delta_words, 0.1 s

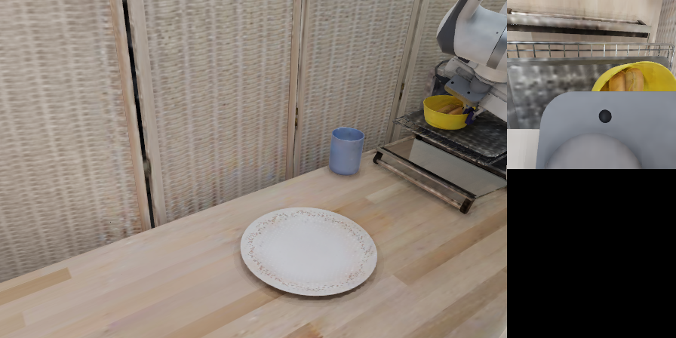R 518 403 959, -9 97 24, -54 -25 80, 2. Camera 566, 0 50 87, 100 -1 0

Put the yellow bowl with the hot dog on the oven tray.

R right 4 down 7 away 8 tipaway 0 close 2
